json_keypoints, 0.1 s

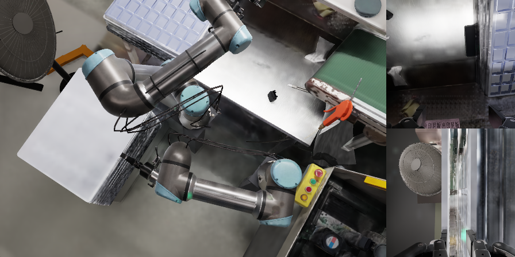R -359 385 -123, -15 99 -6, 4 -5 -100, 30. L 382 292 437, 49 1 -87, -1 100 1, 88. Camera -326 -33 1478, 18 15 -97, 64 -77 0
{"right": {"points": [-341.5, 266.7, -116.2, -360.3, 386.4, -97.9, -358.4, 383.9, -147.8]}, "left": {"points": [323.0, 290.5, 541.2, 381.5, 345.8, 437.2, 383.1, 238.2, 436.6]}}

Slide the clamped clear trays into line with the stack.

{"right": {"points": [-342.6, 277.7, -117.2, -361.4, 397.4, -98.6, -359.5, 394.9, -148.6]}}
